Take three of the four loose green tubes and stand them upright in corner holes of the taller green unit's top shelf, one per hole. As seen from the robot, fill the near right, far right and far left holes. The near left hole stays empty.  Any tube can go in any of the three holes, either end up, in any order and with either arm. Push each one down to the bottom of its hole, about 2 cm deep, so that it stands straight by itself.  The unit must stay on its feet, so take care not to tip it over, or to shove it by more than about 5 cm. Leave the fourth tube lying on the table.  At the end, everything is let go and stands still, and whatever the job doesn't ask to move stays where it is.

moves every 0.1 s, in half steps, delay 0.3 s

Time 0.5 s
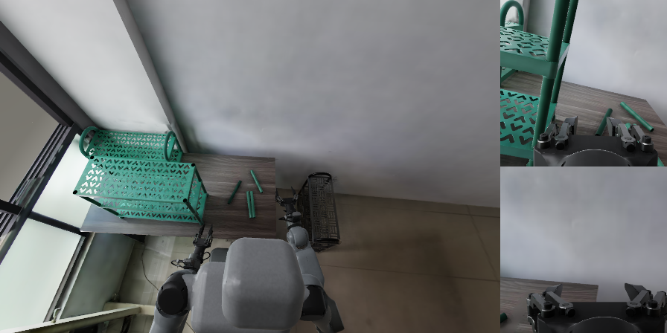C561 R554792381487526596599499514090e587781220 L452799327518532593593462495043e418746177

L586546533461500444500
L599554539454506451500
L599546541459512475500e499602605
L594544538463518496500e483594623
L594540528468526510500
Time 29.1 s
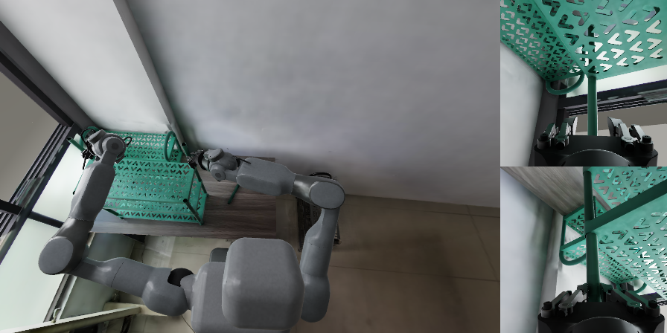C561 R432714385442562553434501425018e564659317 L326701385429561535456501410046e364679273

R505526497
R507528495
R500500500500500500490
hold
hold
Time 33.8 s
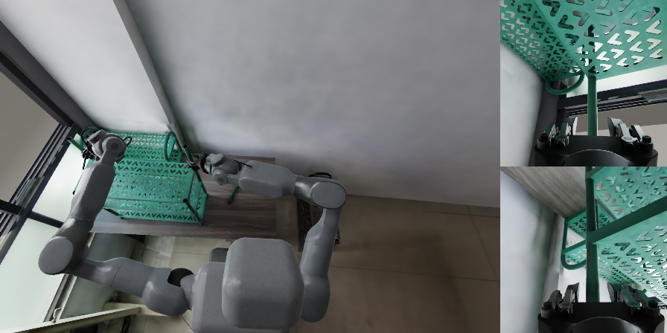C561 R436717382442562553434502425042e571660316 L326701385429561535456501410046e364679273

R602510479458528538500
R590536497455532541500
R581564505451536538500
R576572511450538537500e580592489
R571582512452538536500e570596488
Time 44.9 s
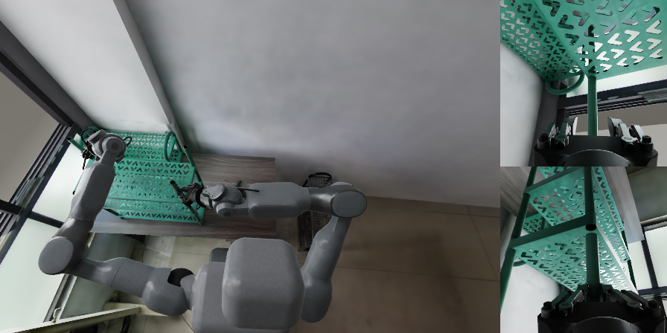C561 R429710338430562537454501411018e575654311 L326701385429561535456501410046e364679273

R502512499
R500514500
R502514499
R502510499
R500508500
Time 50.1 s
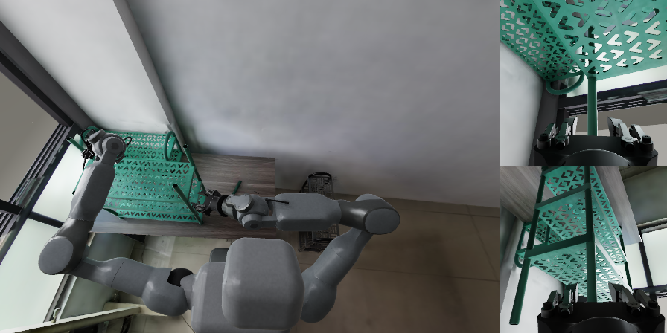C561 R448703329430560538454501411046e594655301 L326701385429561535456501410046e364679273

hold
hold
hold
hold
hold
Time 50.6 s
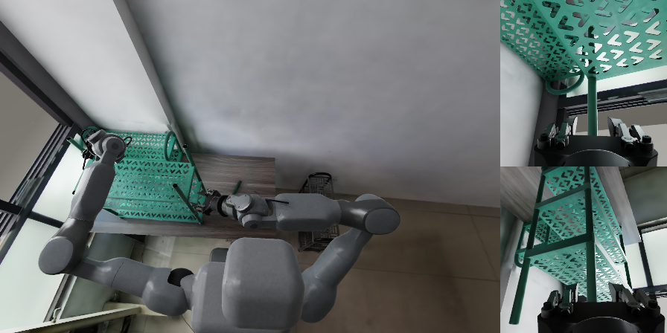C561 R448703329430560538454501411046e594655301 L326701385429561535456501410046e364679273

hold
hold
hold
hold
hold
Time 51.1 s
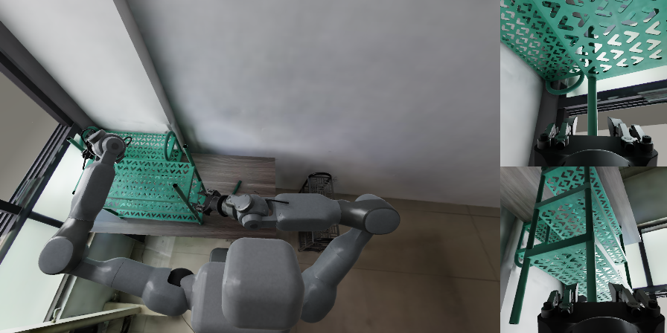C561 R448703329430560538454501411046e594655301 L326701385429561535456501410046e364679273

done
